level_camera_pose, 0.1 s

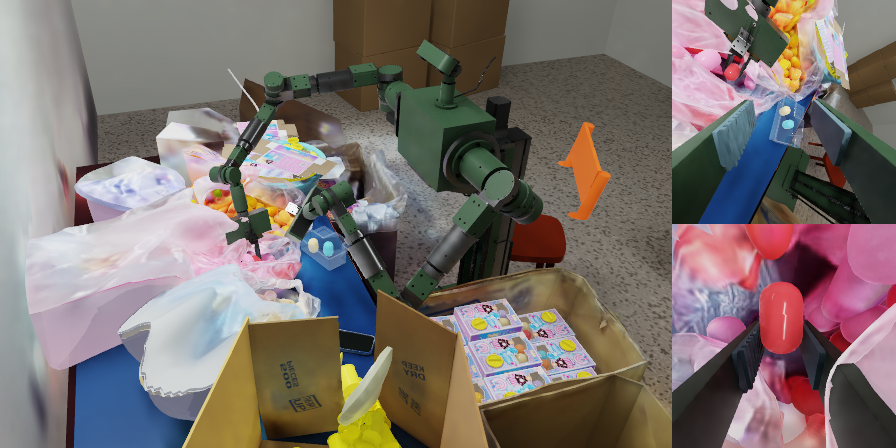R -266 1244 1620, 17 95 -25, -83 1 -55, 31. L -109 1031 1530, -24 64 73, 48 -57 67, 52. Camera 1286, 0 56 83, 100 0 0
R433811655517595475417501445031 L473758632476564573548443567052

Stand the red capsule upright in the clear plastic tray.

R433801657517595474416500445020
